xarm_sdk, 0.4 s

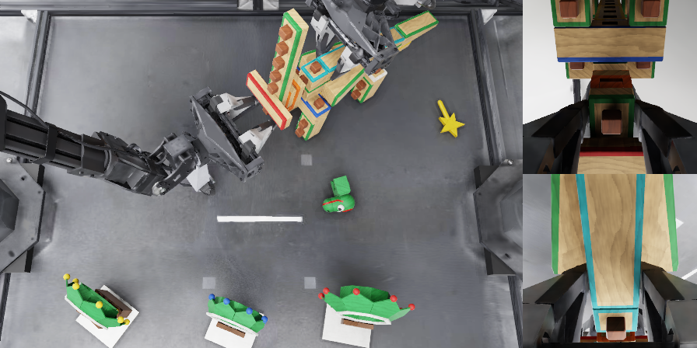R 226 -110 141, -19 27 -94, -82 -58 0, 31. L 158 -15 119, 58 -80 -15, 81 58 1, 31. Camera -156 -1 806, 29 0 -96, 0 -100 0
right.set_servo_cartesian([225.7, -110.3, 140.6, 180.0, 19.5, -54.6])
right.set_gripper_position(465)
left.set_servo_cartesian([157.8, -14.6, 118.5, 177.9, 81.4, 123.5])
left.set_gripper_position(467)

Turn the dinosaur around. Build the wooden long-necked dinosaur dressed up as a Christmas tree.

right.set_servo_cartesian([225.7, -110.2, 140.6, 179.9, 19.5, -54.6])
right.set_gripper_position(0)
left.set_servo_cartesian([160.5, -16.6, 118.3, 177.1, 81.3, 123.0])
left.set_gripper_position(0)
